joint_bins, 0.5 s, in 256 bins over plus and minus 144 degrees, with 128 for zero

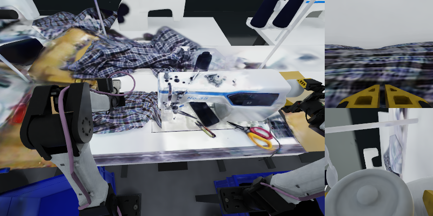R joints -53 109 54 39 -58 81, 384 -527 169, 99 9 -14, -15 5 -99, 94. L joints 5 117 61 11 4 4, 492 280 20, 70 -1 -71, -2 -100 0, 5. Camera 20 83 596, 56 -5 -82, -6 -100 3

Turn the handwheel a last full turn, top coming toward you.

129 126 147 81 139 111 254 128 128 128 128 128 128 13
